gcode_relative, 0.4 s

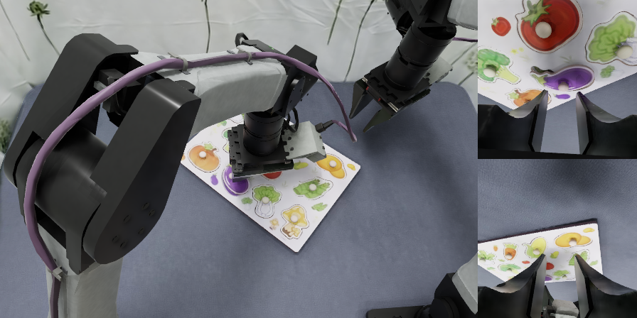R 350 -203 93, 3 2 -100, -87 -49 -3, 32. L 284 32 41, 2 -3 -100, -100 -5 -2, 33. Camera -8 72 584, 50 -7 -86, -7 -100 4

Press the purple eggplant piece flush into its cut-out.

T1 G91 G1 X-0.1 Y0.0 Z1.2 A0.0 B0.0 C0.0 S33.0
T2 G91 G1 X0.3 Y0.8 Z-0.9 A0.0 B0.0 C0.0 S33.4
